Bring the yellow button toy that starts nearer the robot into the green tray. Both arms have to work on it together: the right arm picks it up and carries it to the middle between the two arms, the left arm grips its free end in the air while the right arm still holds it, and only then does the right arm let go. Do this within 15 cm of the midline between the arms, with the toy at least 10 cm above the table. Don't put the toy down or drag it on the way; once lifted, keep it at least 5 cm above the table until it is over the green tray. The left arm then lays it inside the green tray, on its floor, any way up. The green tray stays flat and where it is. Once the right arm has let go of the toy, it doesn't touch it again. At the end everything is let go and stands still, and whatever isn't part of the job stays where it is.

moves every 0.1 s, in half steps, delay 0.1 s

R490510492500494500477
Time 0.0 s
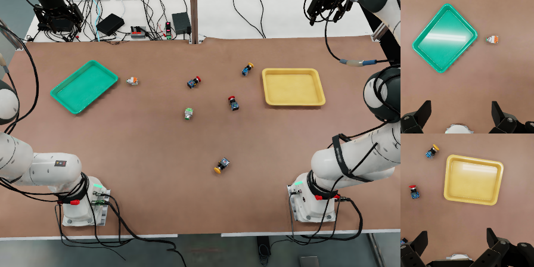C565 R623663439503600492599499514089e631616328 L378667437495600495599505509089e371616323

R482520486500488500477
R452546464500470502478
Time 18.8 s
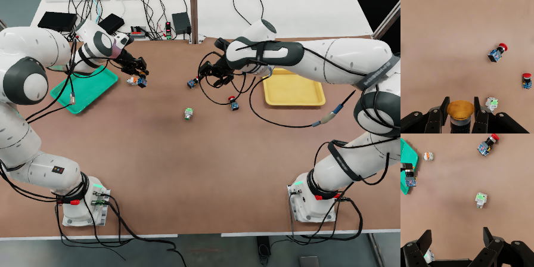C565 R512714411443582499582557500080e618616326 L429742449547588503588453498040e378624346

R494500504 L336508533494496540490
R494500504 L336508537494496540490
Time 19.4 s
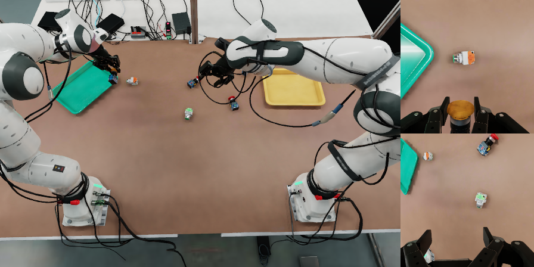C565 R511714411443582499582557500080e618616326 L393743455523597503597477499040e374624347

R496502502 L334534555494494540490
L335546557494496534490
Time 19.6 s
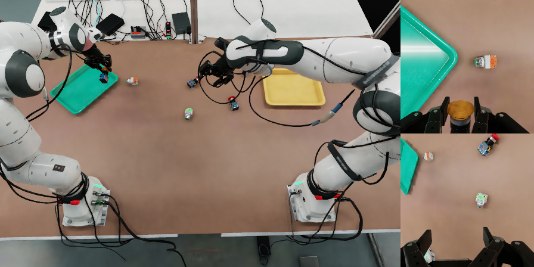C565 R511714412442582499582558500080e618617327 L377746459512599502599488501040e372626351

L336554555494496528490
L342572555496498520490
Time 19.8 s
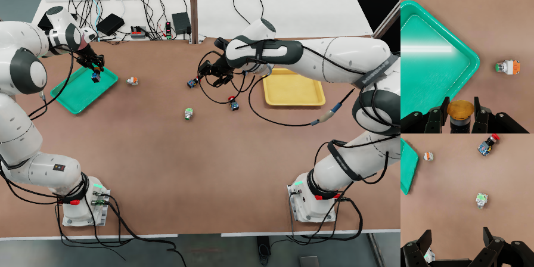C565 R511714412442582498582558500080e618617327 L368748462507600502600493502040e371628354

L344586553496502514490
L364604549498504510490
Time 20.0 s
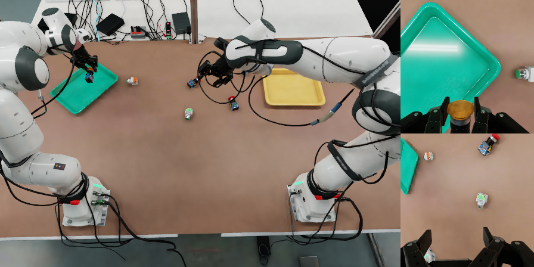C565 R511714412442582498582558500080e618617327 L354754465504600500600496504040e368633360

L386616547498504508490
L424616539500502506490
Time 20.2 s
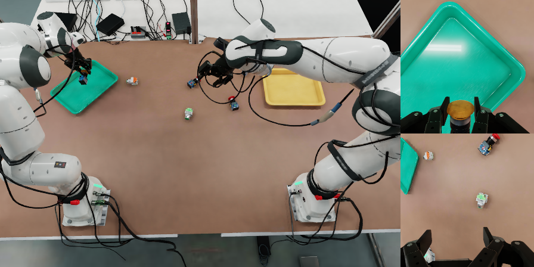C565 R511714412442582498582558500080e618617327 L343762467502600500600498503040e366638365

L456610536
L484588530
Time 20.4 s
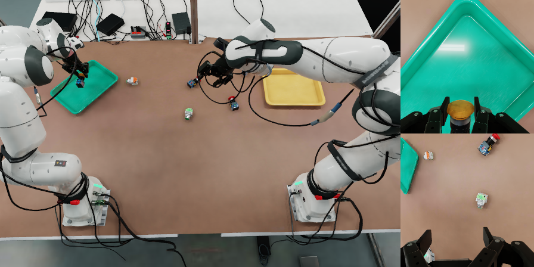C565 R511714412443582498582557501080e618617327 L338769468501600499600499504040e364641369

L496568526
L500542522
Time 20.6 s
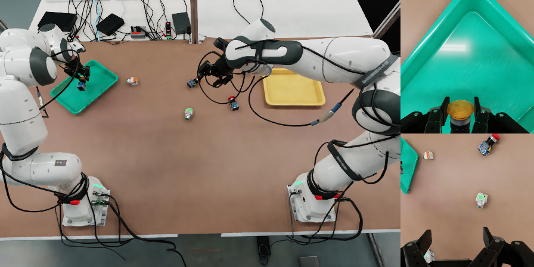C565 R511714412443582498582557501080e618617327 L337777468500600499600500504040e363646372

L500524520
L498514518
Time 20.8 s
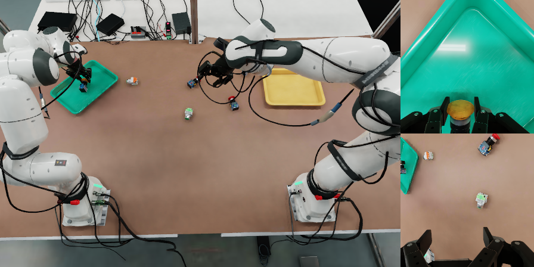C565 R511714412443582498582557501080e618617327 L337781469500600499600500504040e363648374

L498512516
L498512514
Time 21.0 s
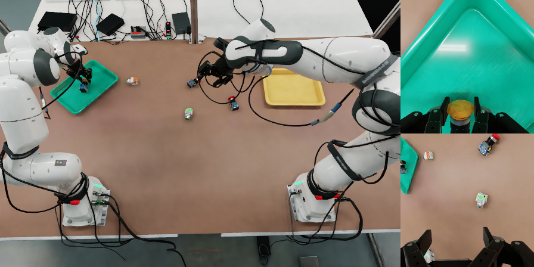C565 R511714412443582498582557501080e618617327 L337781470500600499600500504040e363648374

L498514512
L500514512
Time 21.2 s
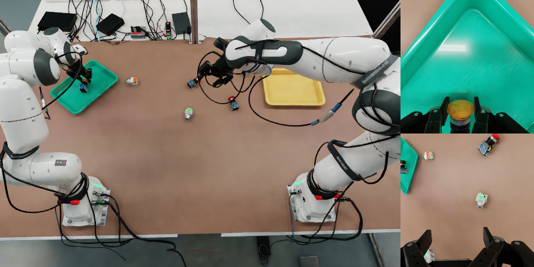C565 R511714412443582498582557501080e618617327 L337781470500600499600500504040e363649374

L500512512
L500508514
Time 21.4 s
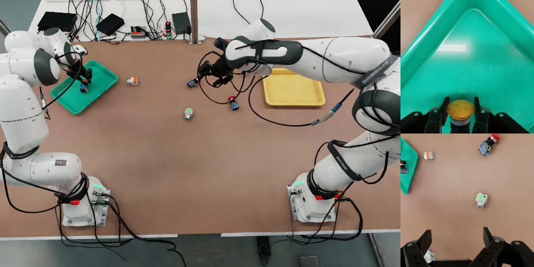C565 R511714412443582498582557501080e618617327 L337782469500600499600500504040e363649375

L500506514
L500506514
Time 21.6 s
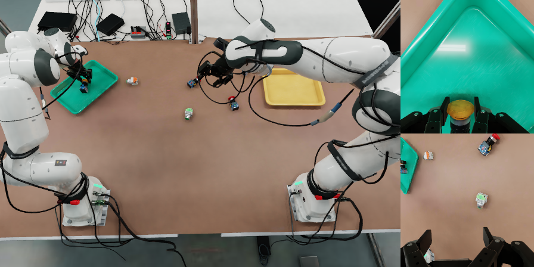C565 R511714412443582498582557501080e618617327 L337782470500600499600500503040e363649375

L500506510
L500506508
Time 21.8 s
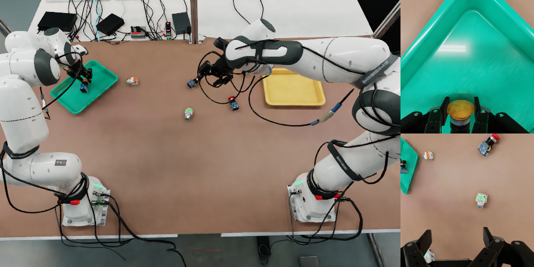C565 R511714412443582498582557501080e618617327 L337782470500600500600500503040e363649375

L500506504
L498506502
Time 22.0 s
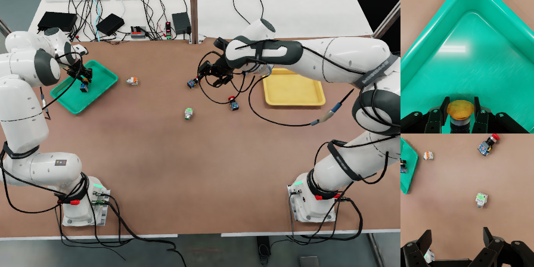C565 R511714412443582498582557501080e618617327 L337782471500600500600500503040e363650375

L498506502
L498506502
L498506502500502502526
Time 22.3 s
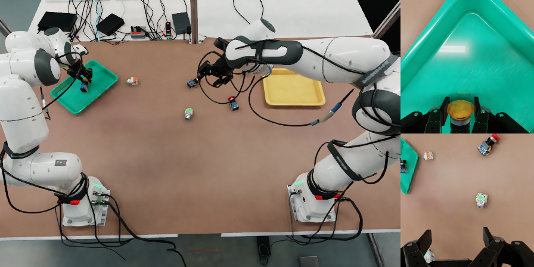C565 R511714412443582499582557501080e618617327 L337782471500600500600500503040e363650375

L498506502500502502526
L498506502500500502526
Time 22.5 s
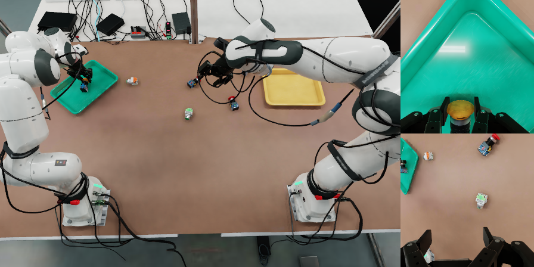C565 R511714412443582499582557501080e618617327 L337782471500600500600500502046e363650375

L498504500498500502520
L500500498498500500506
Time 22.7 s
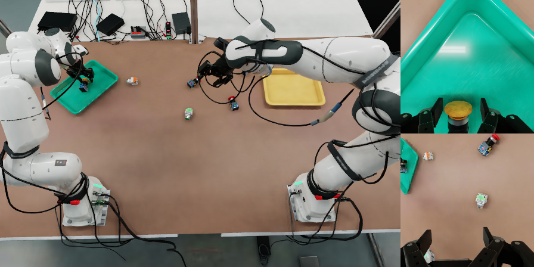C565 R511714412443582499582557501080e618617327 L337783471500600500600500502063e363651376

L500492498
L500490496
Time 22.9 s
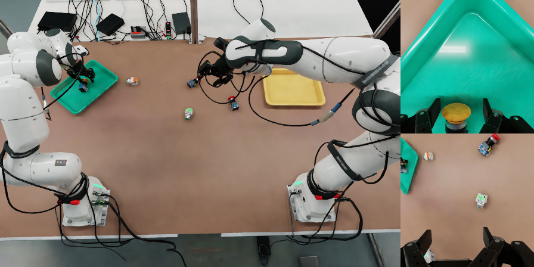C565 R511714412443582499582557501080e618617327 L337784472500600500600500502066e363651376

L500490494
L500492492
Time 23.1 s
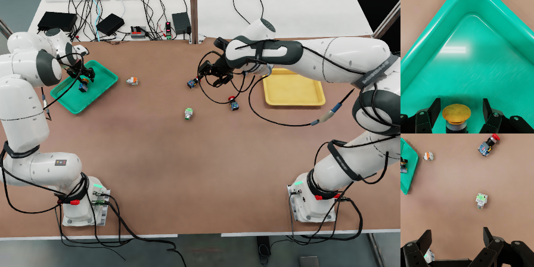C565 R511714412443582499582557501080e618617327 L337784472500600500600500502066e363651376

L500492490
L500492492
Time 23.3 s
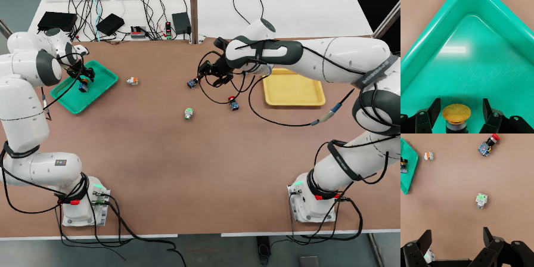C565 R511714412443582499582557501080e618617327 L337784472500600500600500502066e363651376

L500492492
L500482494
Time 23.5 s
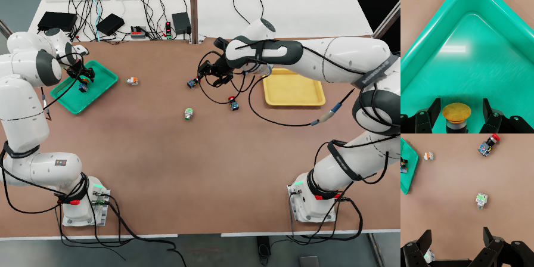C565 R511714412443582499582557501080e618617327 L337784472500600500600500502066e362651376

L500472494
L500444494
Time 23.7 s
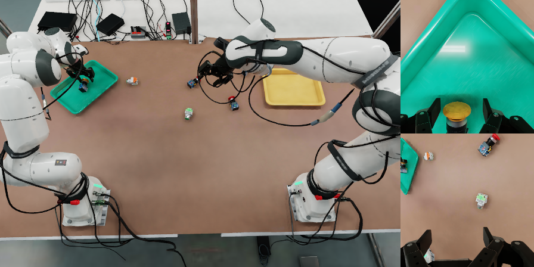C565 R511714412443582499582557501080e618617327 L337782472501600500600499502066e362650376

L500418494
L498396492
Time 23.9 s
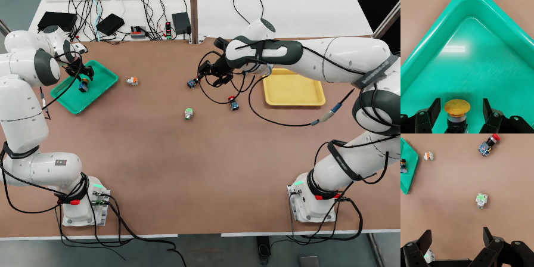C565 R511714412443582499582557501080e618617327 L337777472501600500600499502066e362648374

L498384492
L496392490
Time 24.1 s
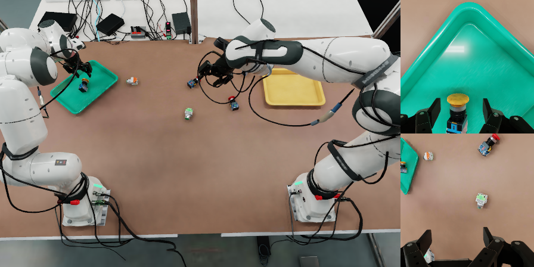C565 R511714412443582499582557501080e618617327 L337771473502600500600498502066e362645372

L498406488
L498440488
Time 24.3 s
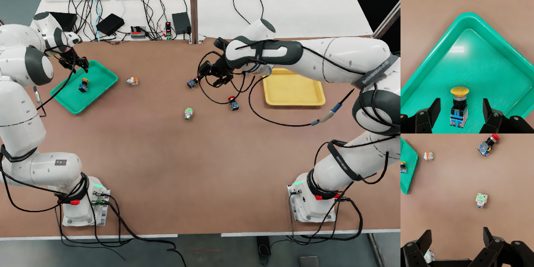C565 R511714412443582499582557501080e618617327 L337759472502600500600498501066e363641368

L498466490500496504500
L500492492500496506500
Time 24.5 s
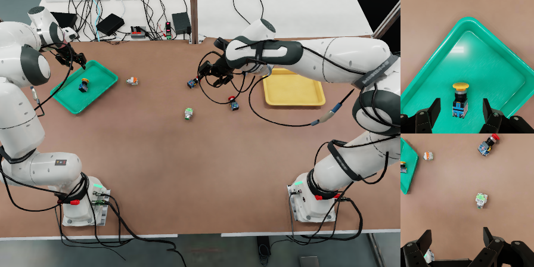C565 R511714412443582499582557501080e618617327 L337756472502600500600498501066e363639366

L500504492498496506500
L500510490498496504500
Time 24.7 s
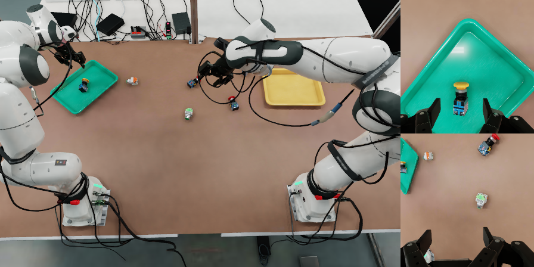C565 R511714412443582499582557501080e618617327 L337754472502600500600498501066e363638366

L502508492
L502508494
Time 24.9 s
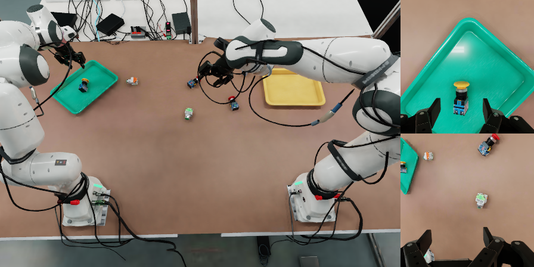C565 R511714412443582499582557501080e618617327 L337754472502600500600498501066e363638366

L502508494
L502508494
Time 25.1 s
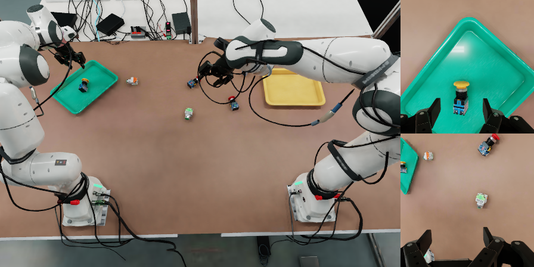C565 R511714412443582499582557501080e618617327 L337755472501600499600499501066e363638366

L500504498
L500502500
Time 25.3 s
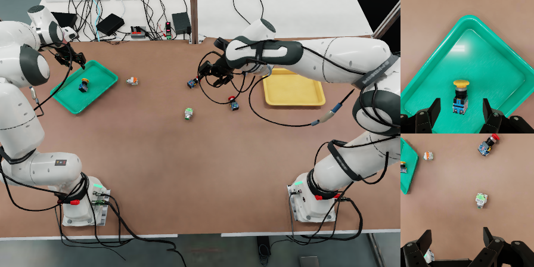C565 R511714412443582499582557501080e618617327 L337755471501600499600499502066e363638366

hold
hold
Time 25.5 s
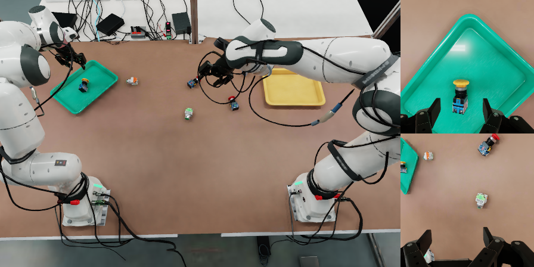C565 R511714412443582499582557501080e618617327 L337755471500600499600500502066e363638366

hold
hold
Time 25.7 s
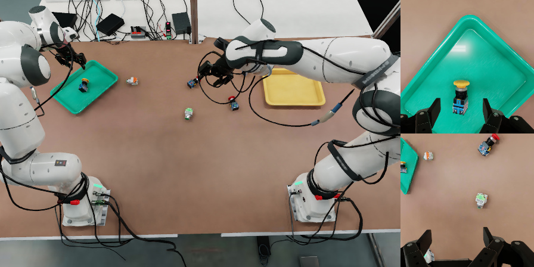C565 R511714412443582499582557501080e618617327 L337755471500600499600500502066e363638366

hold
hold
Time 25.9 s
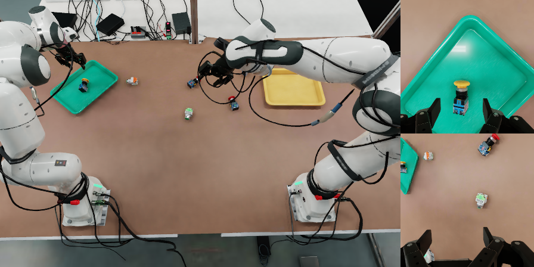C565 R511714412443582499582557501080e618617327 L337755471500600499600500502066e363638366

hold
hold
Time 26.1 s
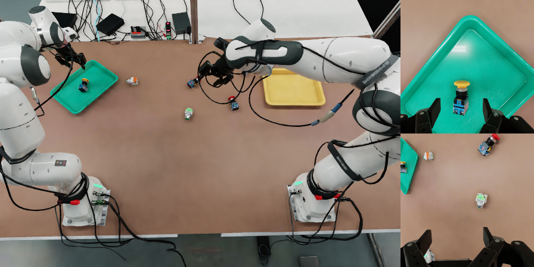C565 R511714412443582499582557501080e618617327 L337755471500600499600500502066e363638366

hold
hold
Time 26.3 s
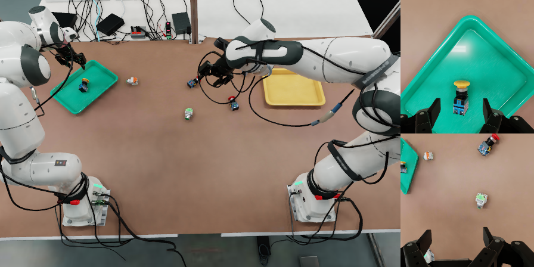C565 R511714412443582499582557501080e618617327 L337755471500600499600500502066e363638366

hold
hold
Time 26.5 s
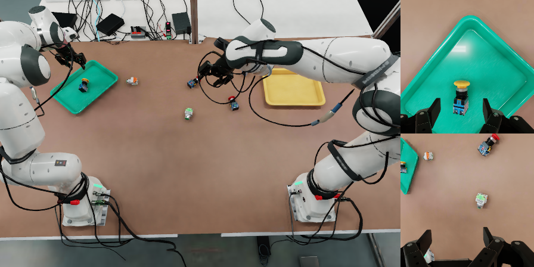C565 R511714412443582499582557501080e618617327 L337755471500600499600500502066e363638366

hold
hold
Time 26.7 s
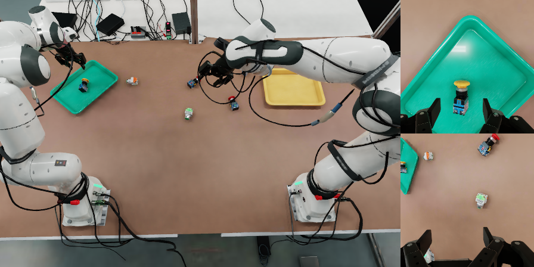C565 R511714412443582499582557501080e618617327 L337755471500600499600500502066e363638366

hold
hold
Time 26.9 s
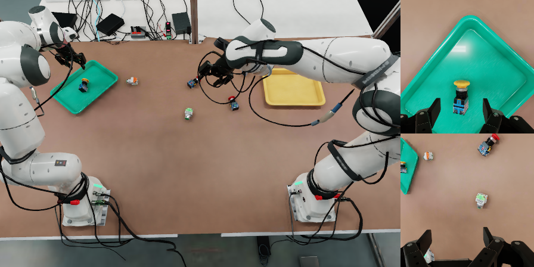C565 R511714412443582499582557501080e618617327 L337755471500600499600500502066e363638366

done
